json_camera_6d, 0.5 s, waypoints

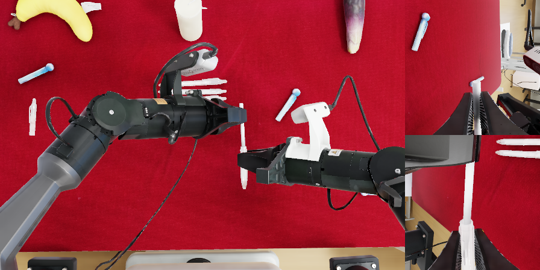R 74 39 642, -81 -6 59, 59 -15 79, 10. L 57 -32 637, 84 -5 54, 54 0 -84, 5. Camera 853, -1 -5 -100
{"right": {"position": [0.074, 0.039, 0.642], "rotation": [-0.038, -0.986, -0.161, 0.590, -0.152, 0.793], "gripper": 0.010}, "left": {"position": [0.057, -0.032, 0.637], "rotation": [-0.044, -0.999, -0.028, 0.540, -0.001, -0.841], "gripper": 0.005}}

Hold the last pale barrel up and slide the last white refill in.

{"right": {"position": [0.074, 0.037, 0.642], "rotation": [-0.039, -0.986, -0.161, 0.590, -0.152, 0.793], "gripper": 0.000}, "left": {"position": [0.059, -0.020, 0.632], "rotation": [-0.024, -0.987, -0.162, 0.551, 0.122, -0.826], "gripper": 0.000}}
